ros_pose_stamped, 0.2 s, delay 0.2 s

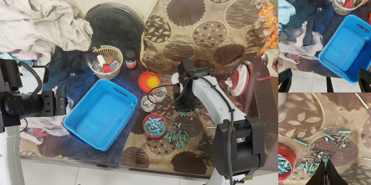R 338 -171 83, -3 0 -100, 3 -100 0, 5. L 273 279 316, 48 1 -88, 2 -100 0, 98. Camera 27 3 858, 45 1 -89, 0 -100 -2
right_pose: {position: {x: 0.3383, y: -0.1708, z: 0.0828}, orientation: {x: 1.000, y: 0.017, z: -0.014, w: 0.002}}
right_gripper: {position: 0.0050}
left_pose: {position: {x: 0.2733, y: 0.2792, z: 0.3162}, orientation: {x: -0.969, y: -0.012, z: -0.245, w: 0.001}}
left_gripper: {position: 0.0982}

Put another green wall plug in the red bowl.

right_pose: {position: {x: 0.3160, y: -0.1025, z: 0.0924}, orientation: {x: 1.000, y: -0.018, z: -0.007, w: 0.003}}
right_gripper: {position: 0.0000}
